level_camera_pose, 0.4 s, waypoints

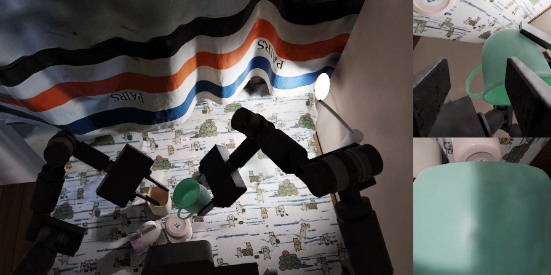R -47 1027 370, -60 72 -36, 34 -18 -92, 80. L -156 995 374, 78 56 -29, 55 -39 74, 41. Camera 1233, -2 87 49, 100 2 0
R488757342440572464534482408080 L461749344578556471555461574041

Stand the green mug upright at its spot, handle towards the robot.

R488757343440572465533482407039 L466739339569568477567453558040
